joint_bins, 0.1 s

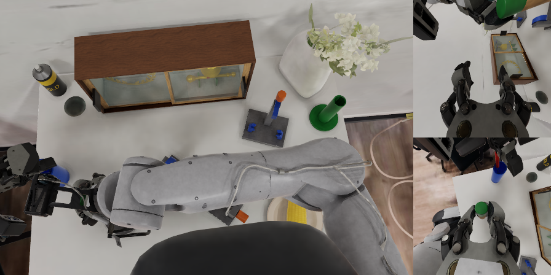R joints -6 -94 10 -94 -15 18 63, 287 259 265, 10 64 -76, 98 -19 -4, 27. L joints -78 4 96 -89 92 28 71, 370 325 302, 34 -94 0, 0 0 -100, 60. Camera 188 12 975, 28 -3 -96, -9 -100 0

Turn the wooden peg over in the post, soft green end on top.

129 127 127 128 127 128 129 0 128 128 128 128 128 128 128 127
